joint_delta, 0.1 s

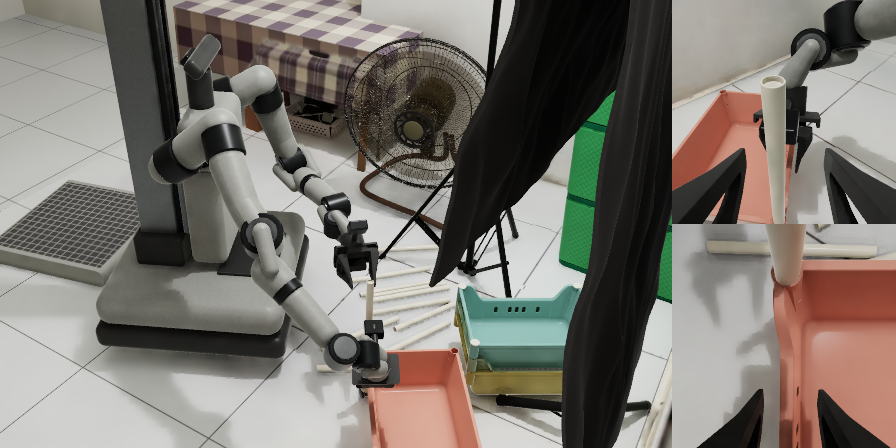R joints -37 38 -22 -27 -14 -49 -80, 427 -377 159, -9 49 -87, 99 15 -2, 35. L joints -15 11 -56 -107 15 22 -14, 392 -255 336, 28 -94 -21, -96 -28 1, 49. Camera 471 -1535 1372, -9 82 -56, 99 11 0

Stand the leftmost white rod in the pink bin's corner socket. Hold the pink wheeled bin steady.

R497509489490515506498501 L501504501493499502509501
